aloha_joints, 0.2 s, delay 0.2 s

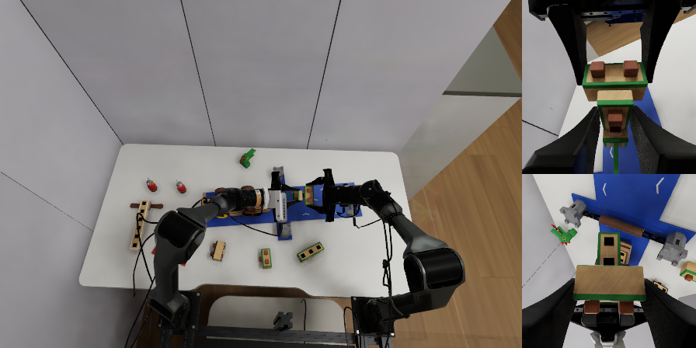R joints 12 91 -55 57 42 48, 338 -112 189, 31 65 -70, -89 -5 -44, 63. L joints -28 116 -61 69 -45 -13, 343 -64 173, 24 -90 -36, -89 -6 -44, 31. Camera -82 42 1089, 48 1 -88, 2 -100 0
[-0.490, 2.021, -1.067, 1.212, -0.784, -0.235, 0.31, 0.207, 1.587, -0.955, 0.996, 0.725, 0.843, 0.63]

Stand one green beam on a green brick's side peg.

[-0.527, 2.019, -1.086, 1.187, -0.809, -0.215, 0.18, 0.229, 1.587, -0.953, 1.016, 0.757, 0.841, 0.49]
